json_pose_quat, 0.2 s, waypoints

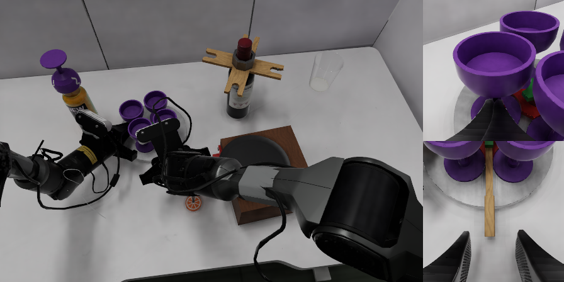R 345 55 66, 53 18 -83, 34 -94 1, 36. L 465 156 39, 75 -55 -37, -60 -80 0, 0. Camera 17 1 694, 51 -5 -86, -10 -99 0
{"right": {"position": [0.345, 0.055, 0.066], "rotation": [0.046, -0.941, -0.169, -0.288], "gripper": 0.036}, "left": {"position": [0.465, 0.156, 0.039], "rotation": [0.175, 0.787, -0.260, 0.531], "gripper": 0.000}}

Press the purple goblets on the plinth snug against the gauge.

{"right": {"rotation": [0.044, -0.944, -0.166, -0.284]}, "left": {"position": [0.467, 0.154, 0.038], "rotation": [0.176, 0.787, -0.260, 0.531]}}
